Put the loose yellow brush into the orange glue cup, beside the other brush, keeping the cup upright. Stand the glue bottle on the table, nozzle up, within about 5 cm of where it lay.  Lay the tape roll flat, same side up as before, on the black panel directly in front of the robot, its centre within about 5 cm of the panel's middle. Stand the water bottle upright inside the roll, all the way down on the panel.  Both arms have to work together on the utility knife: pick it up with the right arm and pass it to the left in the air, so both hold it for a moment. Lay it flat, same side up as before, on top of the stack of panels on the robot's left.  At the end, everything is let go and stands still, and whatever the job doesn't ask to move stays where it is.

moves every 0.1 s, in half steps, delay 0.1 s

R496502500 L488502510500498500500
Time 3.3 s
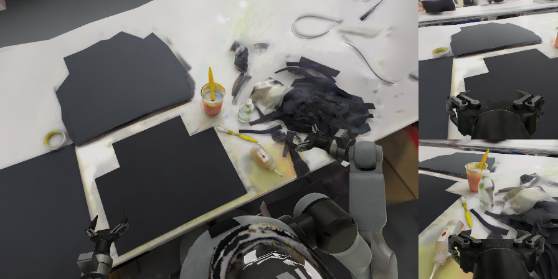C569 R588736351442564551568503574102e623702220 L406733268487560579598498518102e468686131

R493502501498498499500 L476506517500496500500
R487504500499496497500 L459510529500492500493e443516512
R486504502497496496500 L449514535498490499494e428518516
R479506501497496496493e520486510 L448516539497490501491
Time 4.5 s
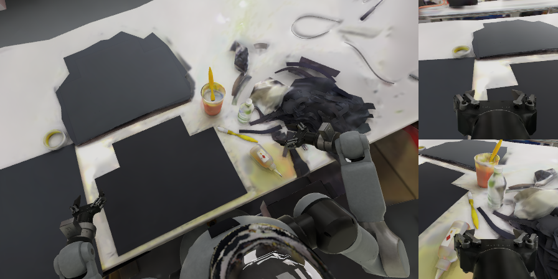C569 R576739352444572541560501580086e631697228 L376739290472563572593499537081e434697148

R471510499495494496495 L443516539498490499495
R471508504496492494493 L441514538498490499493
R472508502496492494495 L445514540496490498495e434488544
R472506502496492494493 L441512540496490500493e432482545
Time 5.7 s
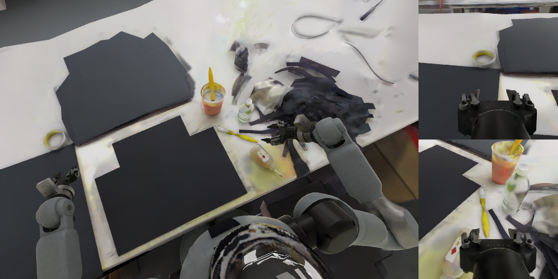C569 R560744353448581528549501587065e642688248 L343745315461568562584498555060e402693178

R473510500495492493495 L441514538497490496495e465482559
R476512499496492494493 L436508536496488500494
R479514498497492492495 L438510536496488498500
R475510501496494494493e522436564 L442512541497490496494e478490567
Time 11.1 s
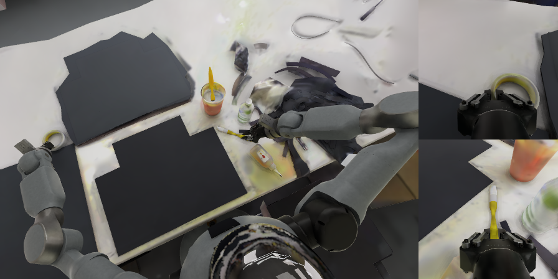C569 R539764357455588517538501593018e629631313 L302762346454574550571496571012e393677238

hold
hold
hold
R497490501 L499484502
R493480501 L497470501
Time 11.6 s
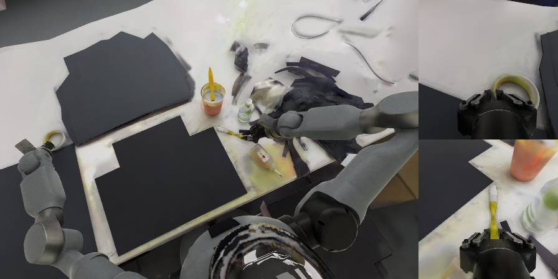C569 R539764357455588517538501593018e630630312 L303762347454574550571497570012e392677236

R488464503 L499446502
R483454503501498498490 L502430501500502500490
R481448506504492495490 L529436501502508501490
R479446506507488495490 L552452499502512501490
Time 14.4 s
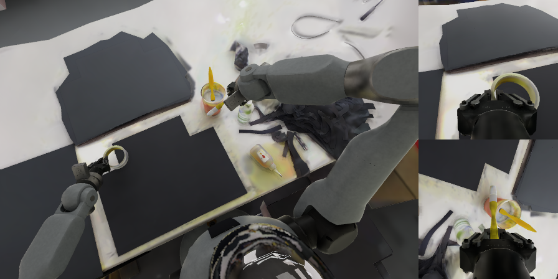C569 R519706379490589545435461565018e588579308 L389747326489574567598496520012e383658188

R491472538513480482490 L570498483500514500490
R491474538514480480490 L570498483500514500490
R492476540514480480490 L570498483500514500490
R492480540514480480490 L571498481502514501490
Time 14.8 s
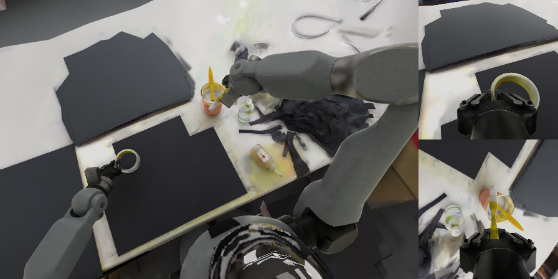C569 R516701386494585552421464550018e579576307 L403747323496574567599496510012e383657186

R495482542514480480490 L570500480501512503490
R497486543512480479490e474504507 L571504481499512502490
R498486546512482479490e480510515 L572506484500512500490
R492488545511482481490 L573510482500510500490
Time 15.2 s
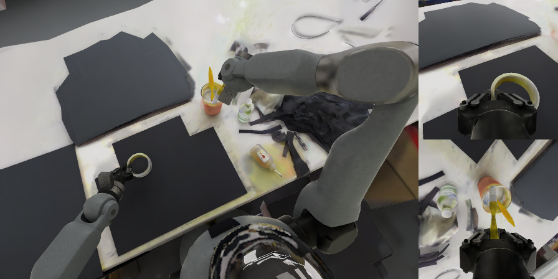C569 R516699394499581559410473535018e572575307 L416748319501574568600497502012e384657186

R489488546512482479490 L573514482500508500490
R496490545512484479490 L570514485501506498490
R500494531509490486490e502516519 L546508491
R503496526507492490490e516520521 L535508492
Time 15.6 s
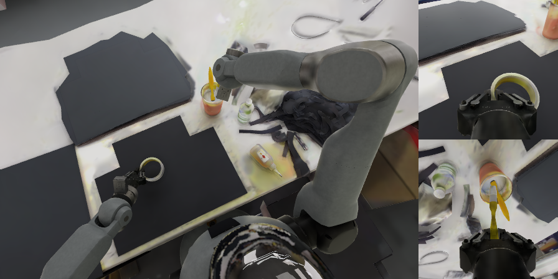C569 R514697402502576565404483522018e566576309 L429751316504574567600496499012e384660187

R498498523506492492490 L531510495500502500490
R496496522504492491490 L537514493e505524503
R498496519504494491490e503512512 L527508495e504522500
R503496517503496493490e513514515 L520504496
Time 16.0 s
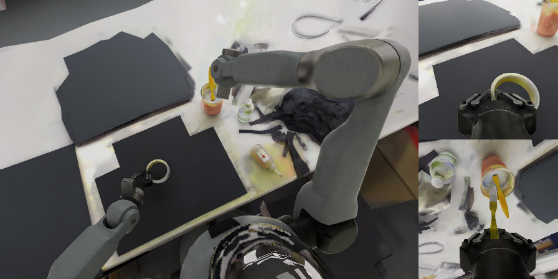C569 R513696406503573568402488517018e567579312 L434753315504574567600496498012e384663188

R499500511502496496490 L514502498
R499496511 L513504500
R499496511504498497490 L513504500
R499496511e513510511 L512504499
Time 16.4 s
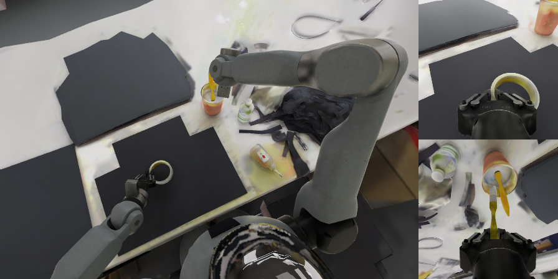C569 R513696407502572569402489515018e569581314 L437754314504574567600496498012e385665189

R502498510502498496490e516514512 L512504499
R502498510501498498490 L512504499
R499498506 L511502501
R500498504 L506500501
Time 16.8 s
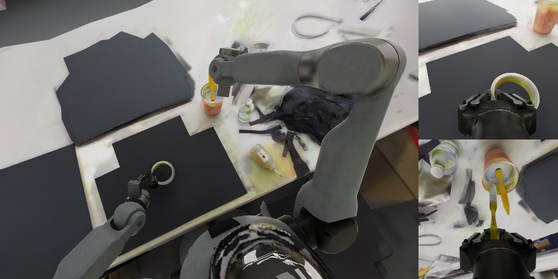C569 R513696408503572570401491513018e570582315 L439755314504574567600496498012e385666189

R500498504
R500496504
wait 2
R500512500 L500502500
R500528496 L500506500
R498550490 L500512500
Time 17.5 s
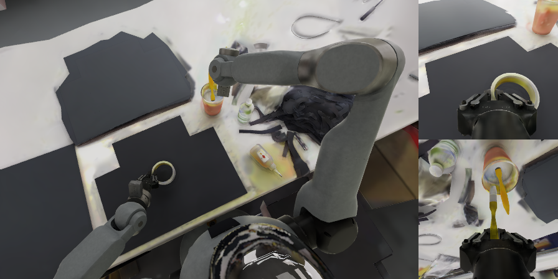C569 R512698409502571570401490513018e569583317 L439755314504574567600496498012e385666190

R498564486 L497516501
R499572484e498542537 L497522501
R501568485e502544537 L497522501
R500548487 L498516499
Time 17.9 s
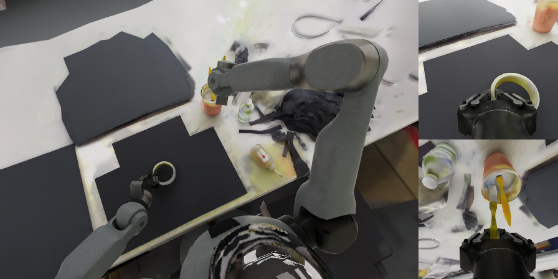C569 R512710407502571570401491513018e567589321 L439758314504574567600496498012e385668190

R498536490499500497490 L496512498
R498530495 L498510499
R497532492e503526517 L498510499
R498534490e509526518 L497508501
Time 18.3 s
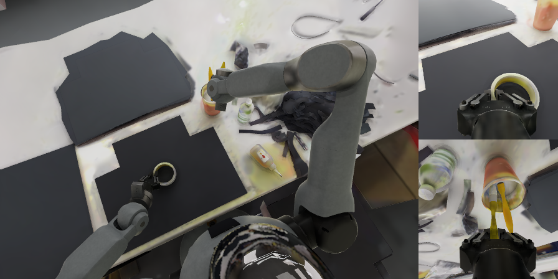C569 R511715407503570572401492513018e566593324 L439760314504574567600496498012e385669191

R501536485 L496506500
R501536480494498499490 L497506501
R502538477494498499490 L497506501
R504538478494498499490 L498506499
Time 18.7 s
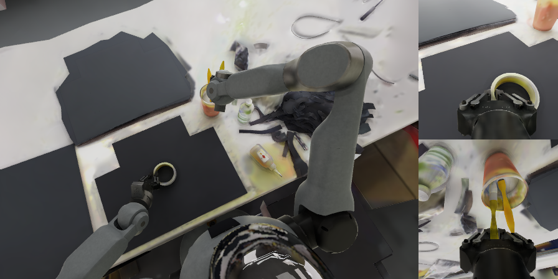C569 R510716408502569573401490513018e567596326 L439761314504574567600496498012e385669191

R505540476493498497490 L496504498
R506540474493500497490 L498504499
R507536477493500497490e505518512 L497506501
R509534478493500497490e510518512 L497506501
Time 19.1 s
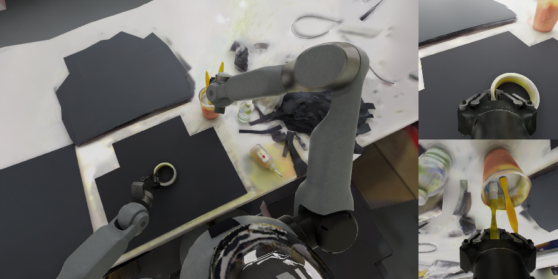C569 R510718407502568573401490512018e567597327 L439761314504574567600496498012e385669191

R510532476492500498490
R511532477492500498490
R511532477491500496490
R510532476491500496490
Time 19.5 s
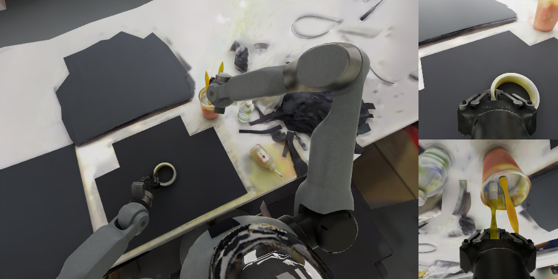C569 R510719407501568573401489512018e568598328 L439762314504574567600496498012e385669191

R510532476491500496490
R511532477493500497490
R511530477493500497490
R511530477491500496490
R510530474491500496490
R510530474491500496490
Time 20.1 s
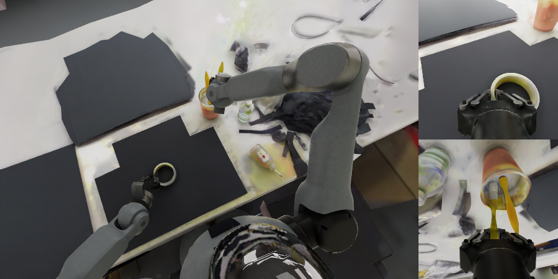C569 R509719407502568573401489512018e568598328 L439762314504574567600496498012e385669191

R512530475491500496490
R512530475493500497490
R512530475493500497490
R500500500500500500490
hold
R502504496
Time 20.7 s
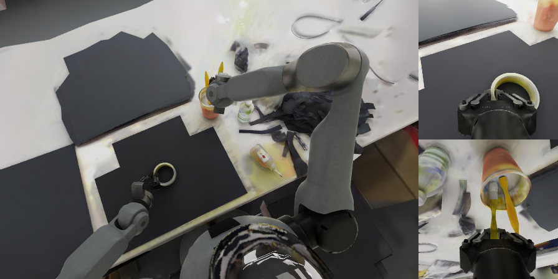C569 R509718407501568573401489512018e568598328 L439762314504574567600496498012e385669191

R502504496
R504504497
R502498492504496500490
R500490487512494499490
R499480479522488500490
R497472479529484501490
